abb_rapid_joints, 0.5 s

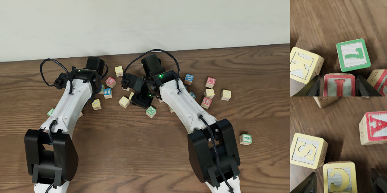R joints 19 149 127 -44 -24 -42, 535 10 25, 21 50 -84, 92 -39 -1, 57. L joints -11 155 136 -63 -38 -74, 554 251 26, 24 59 -78, 92 -40 -2, 40. Camera 168 -15 749, 45 -2 -89, -7 -100 -1
T_ROB_R: MoveAbsJ [18.7,149.1,126.9,-43.6,-24.3,-42.1], vmax, fine, tool0;
T_ROB_R: g_MoveTo 57.1;
T_ROB_L: MoveAbsJ [-11.0,154.5,136.1,-62.9,-37.9,-74.1], vmax, fine, tool0;
T_ROB_L: g_MoveTo 40.5;

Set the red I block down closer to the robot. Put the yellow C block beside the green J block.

T_ROB_R: MoveAbsJ [18.7,149.4,126.5,-42.8,-25.4,-42.4], vmax, fine, tool0;
T_ROB_R: g_MoveTo 17.2;
T_ROB_L: MoveAbsJ [-11.1,154.6,136.7,-63.5,-38.4,-74.2], vmax, fine, tool0;
T_ROB_L: g_MoveTo 15.0;
